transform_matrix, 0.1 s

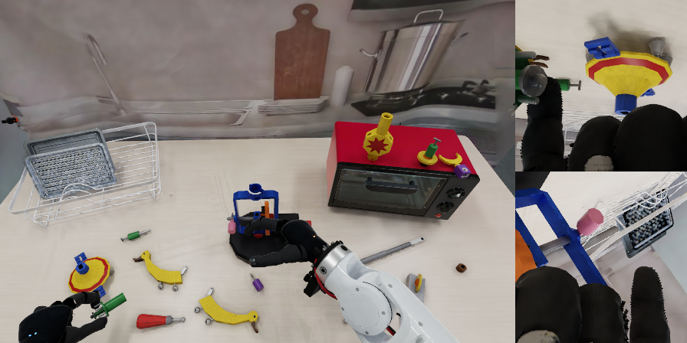R 386 13 159, -19 96 -21, -98 -18 7, 52, tips -23 -121 197, -14 -193 196, -4 -127 90, 6 -125 86, 10 -127 69. L 288 335 89, 38 -45 -81, 76 65 0, 21, tips -21 142 189, -18 167 180, -11 134 94, -1 132 79, 10 126 67. Camera 95 -10 697, 69 2 -72, 0 -100 -3
right matrix: -0.029 -0.981 -0.192 0.386 -0.217 -0.181 0.959 0.013 -0.976 0.069 -0.208 0.159; gripper: 0.052; thumb: -0.023 -0.121 0.197; index: -0.014 -0.193 0.196; middle: -0.004 -0.127 0.090; ring: 0.006 -0.125 0.086; little: 0.010 -0.127 0.069
left matrix: -0.530 0.756 0.384 0.288 0.610 0.654 -0.447 0.335 -0.589 -0.003 -0.808 0.089; gripper: 0.021; thumb: -0.021 0.142 0.189; index: -0.018 0.167 0.180; middle: -0.011 0.134 0.094; ring: -0.001 0.132 0.079; little: 0.010 0.126 0.067

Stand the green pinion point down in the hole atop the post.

right matrix: -0.123 -0.964 -0.236 0.379 -0.201 -0.208 0.957 0.000 -0.972 0.165 -0.168 0.167; gripper: 0.053
left matrix: -0.456 0.824 0.335 0.288 0.661 0.566 -0.493 0.308 -0.596 -0.003 -0.803 0.104; gripper: 0.000; thumb: -0.022 0.142 0.189
